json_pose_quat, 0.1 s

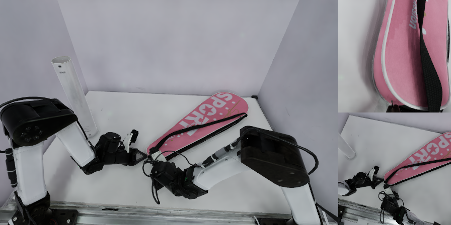R 208 57 19, 66 46 -60, -57 82 -1, 13. L 266 116 22, 41 -75 -52, -44 -66 61, 0. Camera -174 7 670, 75 1 -66, 3 -100 2
{"right": {"position": [0.208, 0.057, 0.019], "rotation": [0.430, -0.271, 0.851, 0.132], "gripper": 0.013}, "left": {"position": [0.266, 0.116, 0.022], "rotation": [0.394, 0.863, -0.121, 0.293], "gripper": 0.000}}

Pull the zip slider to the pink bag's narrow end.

{"right": {"rotation": [0.429, -0.271, 0.852, 0.131], "gripper": 0.027}}
